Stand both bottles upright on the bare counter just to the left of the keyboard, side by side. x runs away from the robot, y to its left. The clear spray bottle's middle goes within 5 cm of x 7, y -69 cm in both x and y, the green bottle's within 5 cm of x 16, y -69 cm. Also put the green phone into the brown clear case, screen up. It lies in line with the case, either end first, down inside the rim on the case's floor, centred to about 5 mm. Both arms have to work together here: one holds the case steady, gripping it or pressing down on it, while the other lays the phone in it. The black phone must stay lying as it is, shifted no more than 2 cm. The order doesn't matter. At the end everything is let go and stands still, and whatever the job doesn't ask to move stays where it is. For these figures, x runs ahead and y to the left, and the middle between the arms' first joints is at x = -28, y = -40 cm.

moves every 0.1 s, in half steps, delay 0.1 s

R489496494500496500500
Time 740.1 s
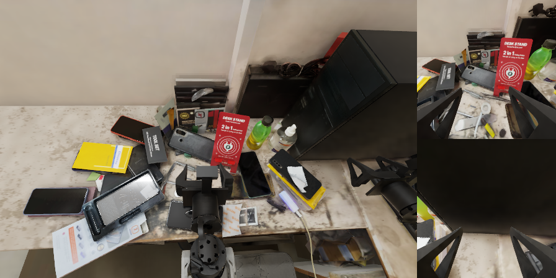C561 R622615301492535593600502508089e627607141 L504616293497536593600501503089e517607135

R479486491500494500500
R456478481501488498486
R443468476501482498486
R450470477501484498493
R454472477501486498489
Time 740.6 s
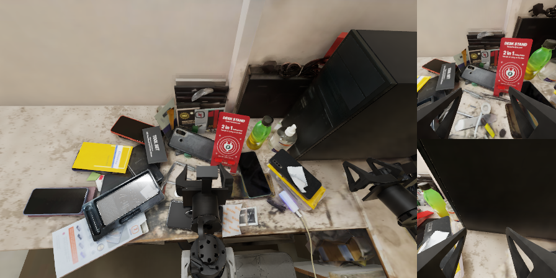C561 R610611297481534592598503520074e630606139 L504616293497536593600501503089e517607135

R444470477501484498489
R440470479501482498493
R440470489501482498492
R438472498501484496492
R449474504502488497495
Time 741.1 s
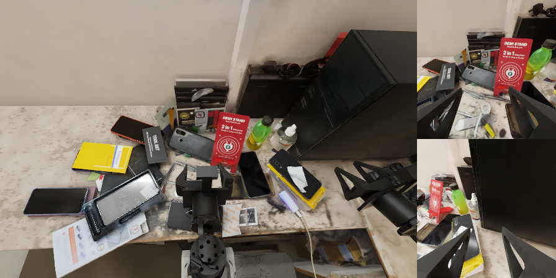C561 R596607292468536588594501533054e633606140 L504616293497536593600501503089e517607135

R447470517503488500500
R445476529503488500500
R452478529503490500500
R452482536503490500500
R450488542501492498500
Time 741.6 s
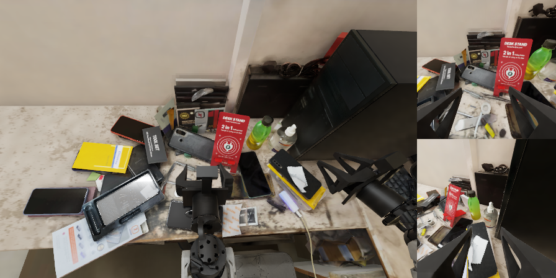C561 R582603296459534584590501543053e633610150 L504616293497536593600501503089e517607135

R451490543501492498500
R447482545503492500500
R453484545503492500500
R454488540500492500500
R472486529
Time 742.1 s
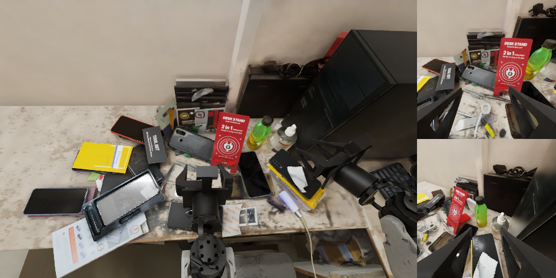C561 R569603305452535580586501551053e631614162 L504616293497536593600501503089e517607135

R479486524502498501500
R477490520
R475494519500496500500
R481488518e495504529
R489488517
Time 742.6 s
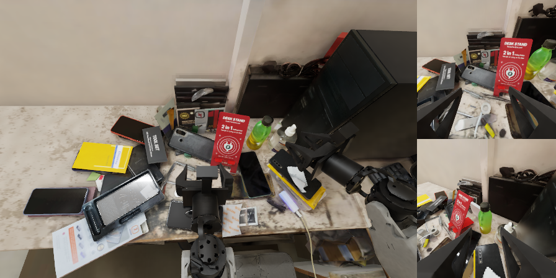C561 R563601309449535579584501554053e628615169 L504616293497536593600501503089e517607135

R490492513503500500500
R489494511
R489494511500498500500
R489490514
R496488512
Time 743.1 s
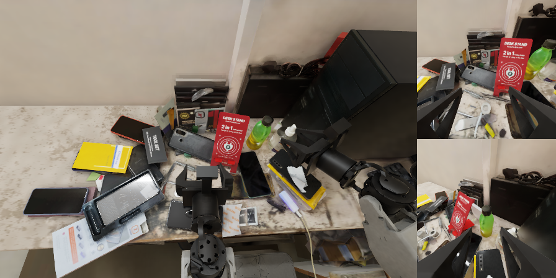C561 R561602312449535578584500555053e628616173 L504616293497536593600501503089e517607135

R498490506
R499494502
R499494502
R499496502
hold
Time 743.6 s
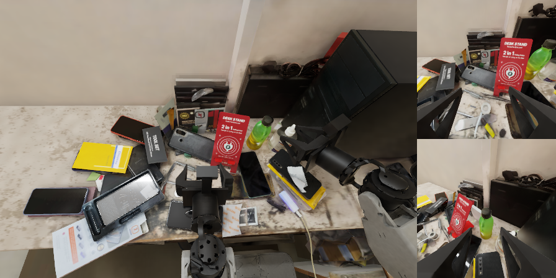C561 R560601312449535578584500555053e627616175 L504616293497536593600501503089e517607135

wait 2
R493506510
R487512520
R472522539
R466526554
R474516540
R478510539
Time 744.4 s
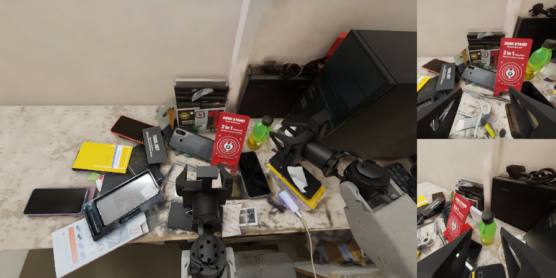C561 R554606320448536578583501555053e623617181 L504616293497536593600501503089e517607135

R477512543
R475520542
R479508534
R489500521e505500524
R495500514e511500519
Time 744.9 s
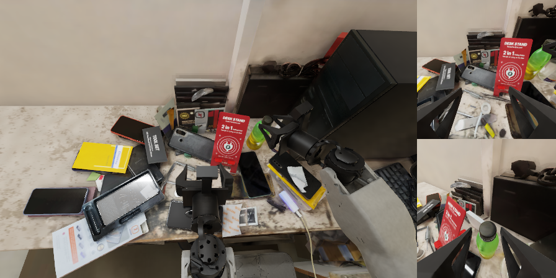C561 R550608328449535579584501554053e619617187 L504616293497536593600501503089e517607135

R498502506501498498465
R505504504501500498465
R505504504500500500478
R503502502500500500489
R503502502500500500489
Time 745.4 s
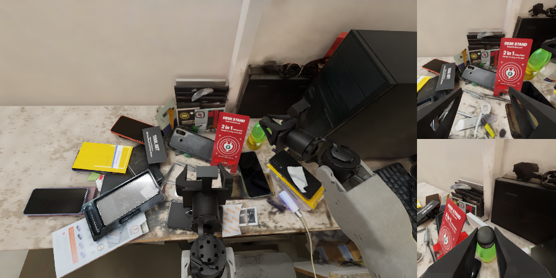C561 R549608328448535578583500555030e620617190 L504616293497536593600501503089e517607135

R503502502500500500489
R503494502
R502484501
R503456500
R503434500
R502408494
R501396488506500502490
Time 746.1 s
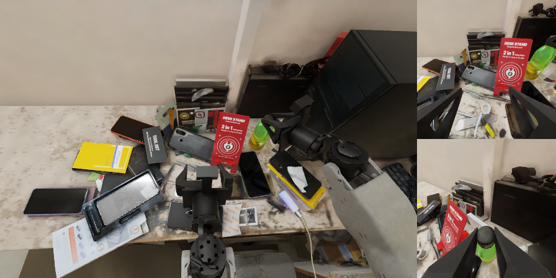C561 R550601327449538577583500555030e620616191 L504616293497536593600501503089e517607135

R499412484
R498432486e505500514
R499462492e507500510
R498478496
R500490500
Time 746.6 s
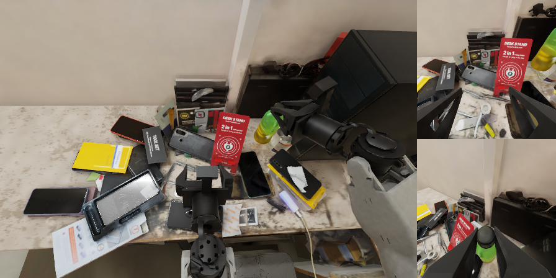C561 R550589325449536578584500555030e620616194 L504616293497536593600501503089e517607135

R498490499
R500490500
R500492500
R500496500
hold
hold
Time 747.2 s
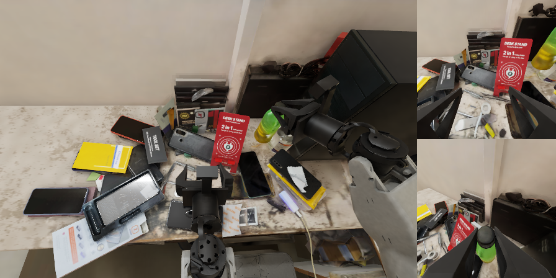C561 R550588325449535578584500555030e620616192 L504616293497536593600501503089e517607135

R507500488500502500490
R515500474500504500490
R527500452500508500490
R536510437498508499490
R538512434498508499490
R544512436498510499490
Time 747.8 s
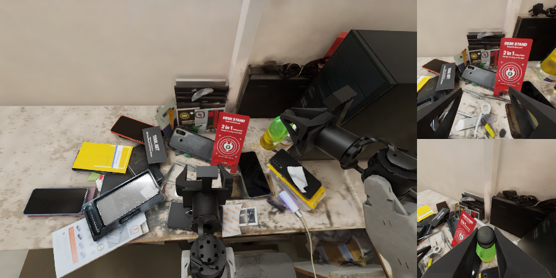C561 R555587314452534581586501551030e622616182 L504616293497536593600501503089e517607135

R548510438498512499490
R548504438498510499490
R554506446497508500490
R565508454498510499490
R566508463500510500490
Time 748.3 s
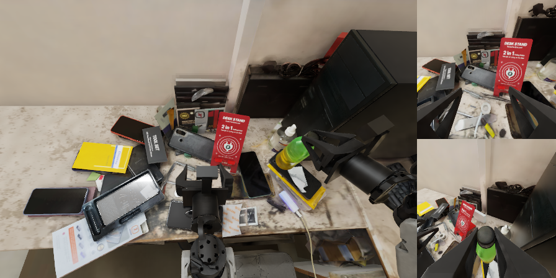C561 R568587301459535584590500543030e627615165 L504616293497536593600501503089e517607135

R564508469500508500490
R568508477498506499490
R576508483498508499490
R575506487500506500490
R571508489500506500490e540486470
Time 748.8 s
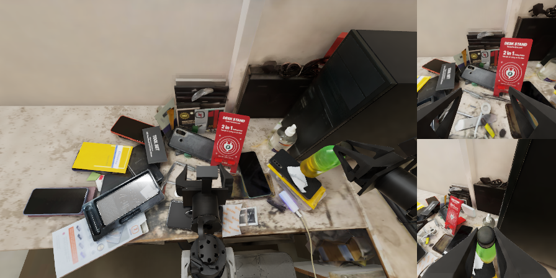C561 R586587297465534587593501537030e634612154 L504616293497536593600501503089e517607135

R573510490498506499490
R549508492
R549506495498504499490
R555510494499504502490
R578512497500508500490
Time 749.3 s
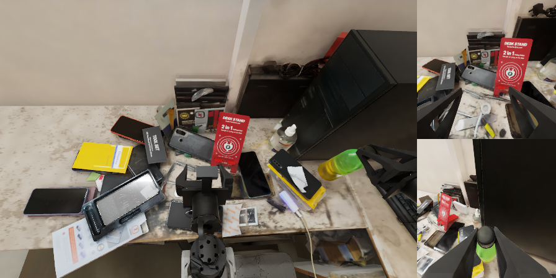C561 R600588296467534588594502534030e641609149 L504616293497536593600501503089e517607135

R581522499500510497490
R570526498498506499490
R567528501497506500490
R572532502498508499490
R569534505498510499490e523488483
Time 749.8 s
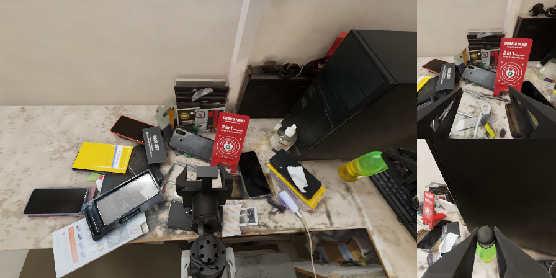C561 R619593296475534591596500527030e645606144 L504616293497536593600501503089e517607135

R565536504497508500490e523488487
R565540504498508499490
R569542505498510499490
R550538503497506500490
R527542501
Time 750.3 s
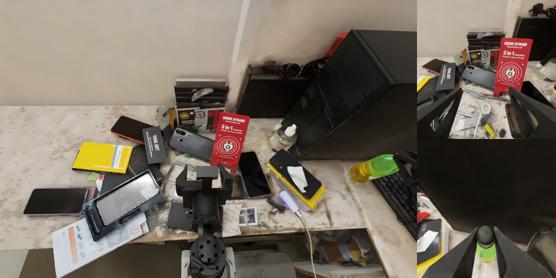C561 R635601298481535592598500520030e649604141 L504616293497536593600501503089e517607135

R508546499
R505542496
R502534497
R501518498
R501514498
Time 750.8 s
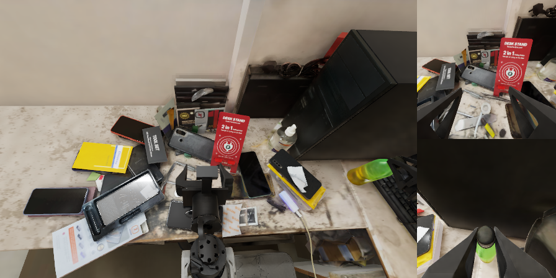C561 R636608298481535592598501520030e649604140 L504616293497536593600501503089e517607135

R501508498
R501508498
R501508498498502499519
R501508498498502499519
R501506498498500499515
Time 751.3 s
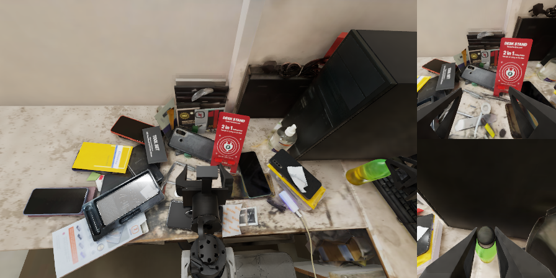C561 R636608298481534592598500520046e649604140 L504616293497536593600501503089e517607135

R501506498
R501506498
R501504498
hold
R501496488
R501492476
R500478457
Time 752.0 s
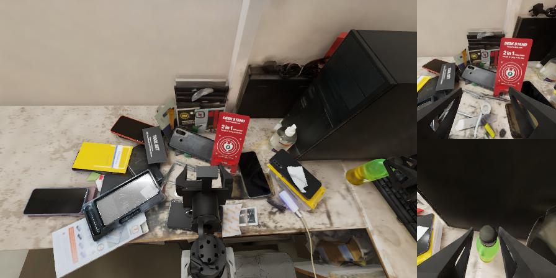C561 R635607296481535592598500520047e649602138 L504616293497536593600501503089e517607135

R504464445
R501444446499500502495
R495434451499500502495
R494440465502500501495
R497452475
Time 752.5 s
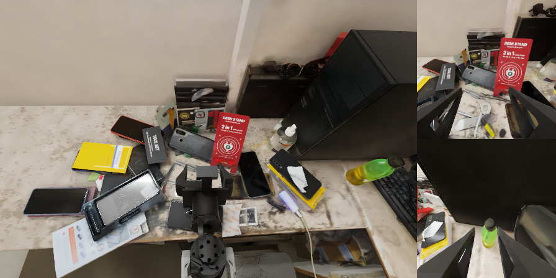C561 R635594285481534592598500520042e649597129 L504616293497536593600501503089e517607135

R501480486
R500496493
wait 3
R499502502e499502504
R493506510499502502500e498506509
R481510521500504503500e498514519
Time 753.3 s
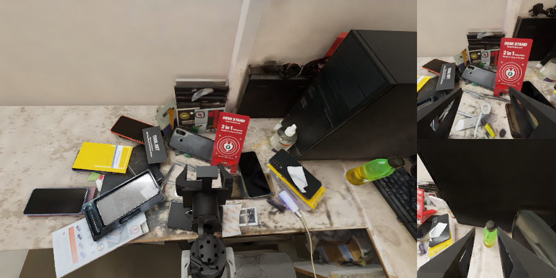C561 R635592284482534592598500519041e648597128 L504616293497536593600501503089e517607135

R467516533504506505500e495520529
R460522542506506505500e495524536
R451526548506506505500e494526544
R441526550506508505500e495530552
R431526553508508503500e496530558
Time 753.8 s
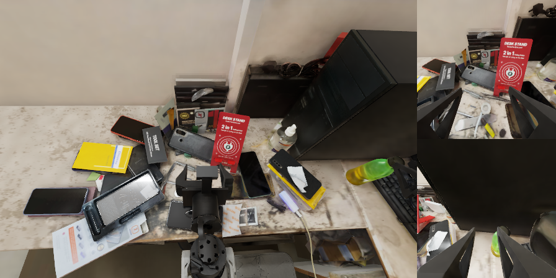C561 R624599293487531594599505512041e646602136 L504616293497536593600501503089e517607135

R420526552506508502500e495530562
R415526548504508501500e497530566
R409522543507506500500e496528568
R408520538508506499500e497526566
R410522529505506496500e497522566
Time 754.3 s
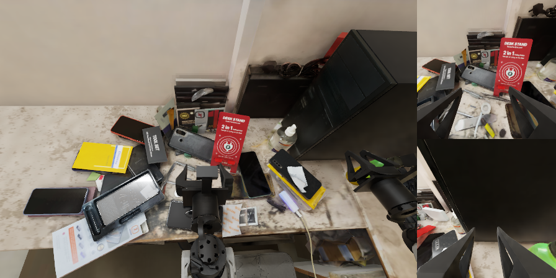C561 R601606302493527596600506505041e644609150 L504616293497536593600501503089e517607135

R409520520505506496500e500520566
R418514515506506495500e500518563
R424514510506504495500e500514558
R435512506506504495500e500512553
R443510502505504494500e502508547
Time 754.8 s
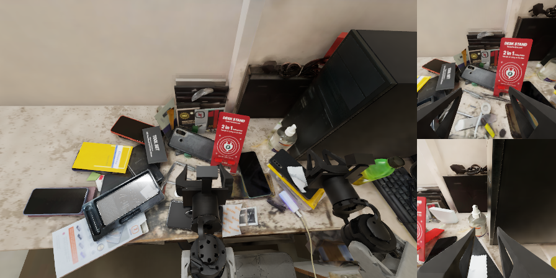C561 R580611304499524597600503501041e643612163 L504616293497536593600501503089e517607135

R457508500504504495500e502506540
R470506500e502504530
R486504502e502502517
R498502503e504500508
hold
